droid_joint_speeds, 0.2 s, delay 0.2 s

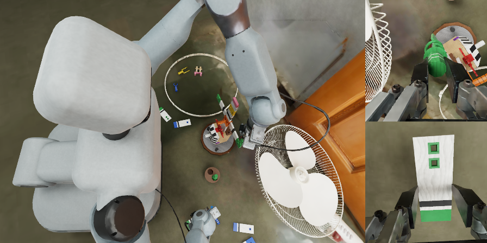R joints 162 -34 105 101 96 -38 35, 229 -263 67, -5 -3 -100, 48 -88 1, 41. L joints -66 -75 114 -102 -62 27 42, 441 76 420, 5 -1 -100, -94 33 -5, 18. Camera 159 -190 1290, 1 38 -93, 100 -3 0

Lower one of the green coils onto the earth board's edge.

[-0.02, -0.08, -0.01, -0.04, -0.16, 0.19, 0.07, 1.00, 0.00, 0.00, 0.00, 0.00, 0.00, 0.00, 0.00, 1.00]
